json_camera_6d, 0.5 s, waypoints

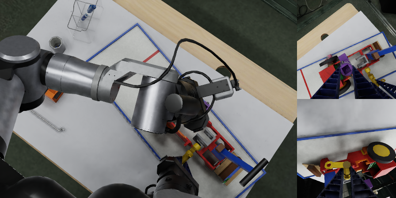R 88 164 1101, 14 -23 96, -66 -75 -8, 16. L 134 21 1031, 48 7 88, 27 93 -23, 26. Camera 1197, 0 -24 -97
{"right": {"position": [0.088, 0.164, 1.101], "rotation": [-0.743, 0.620, 0.253, -0.655, -0.751, -0.083], "gripper": 0.016}, "left": {"position": [0.134, 0.021, 1.031], "rotation": [0.835, -0.347, -0.426, 0.274, 0.935, -0.226], "gripper": 0.026}}

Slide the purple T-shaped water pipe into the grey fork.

{"right": {"position": [0.088, 0.164, 1.101], "rotation": [-0.742, 0.621, 0.252, -0.656, -0.750, -0.082], "gripper": 0.000}, "left": {"position": [0.126, 0.040, 1.048], "rotation": [0.844, -0.315, -0.434, 0.235, 0.944, -0.230], "gripper": 0.000}}
